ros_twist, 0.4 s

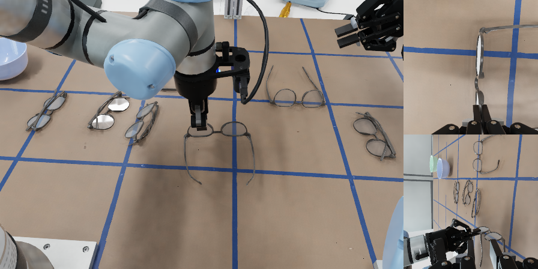R 463 -190 245, -2 89 -45, 6 -45 -89, 21. L 362 75 88, 14 -8 -99, -99 -8 -14, 4. Camera -134 47 572, 69 4 -72, 6 -100 1

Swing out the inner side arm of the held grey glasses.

right_twist: {linear: {x: -0.001, y: 0.000, z: 0.001}, angular: {x: -0.02, y: 0.01, z: -0.01}}
right_gripper: {position: 0.020}
left_twist: {linear: {x: 0.002, y: -0.002, z: -0.033}, angular: {x: -0.02, y: 0.00, z: 0.00}}
left_gripper: {position: 0.000}
